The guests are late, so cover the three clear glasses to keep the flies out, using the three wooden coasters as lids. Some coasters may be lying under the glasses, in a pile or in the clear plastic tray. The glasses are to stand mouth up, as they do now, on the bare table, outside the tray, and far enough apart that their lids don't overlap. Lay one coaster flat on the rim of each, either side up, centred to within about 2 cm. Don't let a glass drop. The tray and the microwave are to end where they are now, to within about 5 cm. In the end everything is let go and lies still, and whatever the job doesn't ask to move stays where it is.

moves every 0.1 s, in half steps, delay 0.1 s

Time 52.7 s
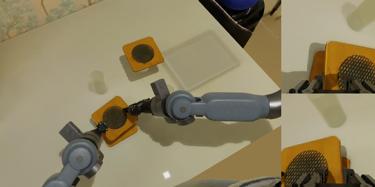C566 R486723332439575525572540557031e622659308 L463722314504585553570460559032e412665198

R481490475497494505500 L522492504503504495500
R481490475497494505500 L522492504502504496500
R481490475496494505500 L522492504502504496500
R481490475496494505500 L524492505503504495500
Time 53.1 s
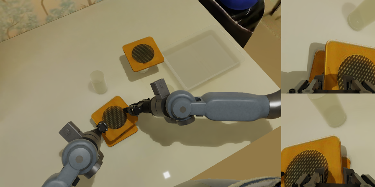C566 R486723332439575524572540557031e622659308 L463722314503585553570460559032e412665198

R483490476498496504500 L523492507503504495500
R482490478498496504500 L523492507503504495500
R480490477497494505500 L523492507504504495500
R481490475496494505500 L523492507503504495500
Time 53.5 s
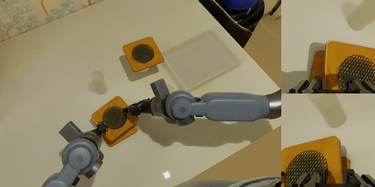C566 R486722332439575525572540557031e622659308 L463722314504585553570460559032e412665198

R481492475496494505500 L524492505503504495500
R481490475496494505500 L522492506503504495500
R480490477497494505500 L522490506504504495500
R480490477497494505500 L523490507504504495500
